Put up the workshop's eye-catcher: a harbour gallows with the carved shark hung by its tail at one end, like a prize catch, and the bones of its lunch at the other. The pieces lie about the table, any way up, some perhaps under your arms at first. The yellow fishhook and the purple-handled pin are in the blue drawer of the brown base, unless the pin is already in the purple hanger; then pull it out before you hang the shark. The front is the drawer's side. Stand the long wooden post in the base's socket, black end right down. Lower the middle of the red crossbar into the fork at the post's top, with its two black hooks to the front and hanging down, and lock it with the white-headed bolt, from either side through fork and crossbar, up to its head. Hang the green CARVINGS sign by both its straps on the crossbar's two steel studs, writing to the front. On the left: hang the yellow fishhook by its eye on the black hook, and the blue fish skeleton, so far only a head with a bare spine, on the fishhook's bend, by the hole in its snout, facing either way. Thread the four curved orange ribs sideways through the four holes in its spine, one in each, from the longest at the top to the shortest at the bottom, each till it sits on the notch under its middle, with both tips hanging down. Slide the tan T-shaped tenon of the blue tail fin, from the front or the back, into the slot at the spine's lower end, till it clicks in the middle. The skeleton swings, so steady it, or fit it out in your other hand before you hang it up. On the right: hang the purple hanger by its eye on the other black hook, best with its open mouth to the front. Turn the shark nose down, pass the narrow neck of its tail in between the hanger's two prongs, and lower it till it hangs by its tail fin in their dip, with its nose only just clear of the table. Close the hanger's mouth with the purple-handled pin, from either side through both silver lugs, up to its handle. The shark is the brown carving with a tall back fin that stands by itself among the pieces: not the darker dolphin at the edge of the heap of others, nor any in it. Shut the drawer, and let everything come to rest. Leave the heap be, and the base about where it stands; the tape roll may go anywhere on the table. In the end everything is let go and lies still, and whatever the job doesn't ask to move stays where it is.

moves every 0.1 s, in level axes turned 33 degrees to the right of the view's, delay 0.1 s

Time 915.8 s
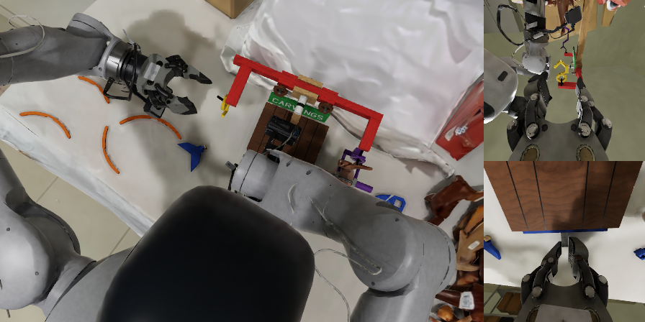C568 R492670294496597524599500516012e549552272 L450616298598502517483503598048e380557233

hold
hold
R500500500501500500521
R500500500501500500521
R500500499500499500516
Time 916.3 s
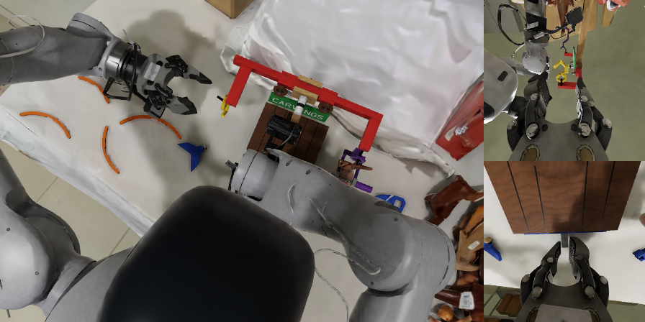C568 R492670295496597526599499516022e549552272 L450616298598502517483503598048e380557233

R500501497
R500501497
R500502496
R500502496
R500492495
R501482492
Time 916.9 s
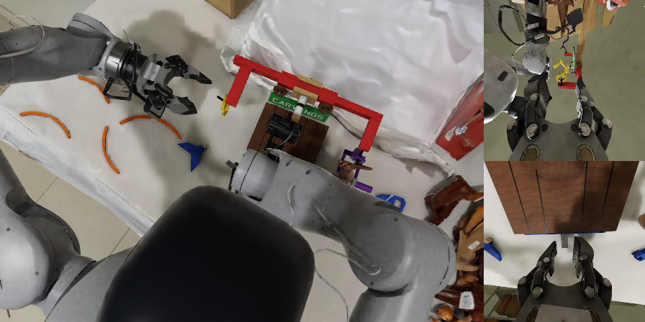C568 R492669295496596526599499517031e549551271 L450616298598502517483503598048e380557233

R501479493
R501481494
R499486483
R498490472e496486494
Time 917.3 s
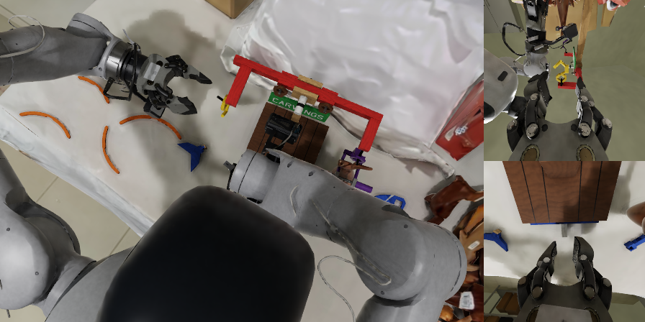C568 R492662292496596526599499516031e551545270 L450616298598502517483503598048e380557234

R515490462e507479493 L512516496499499501489
R534486460 L524531492499499502489
R550482461 L539542486496498505493
R556480463 L547546486494496509500e504514508
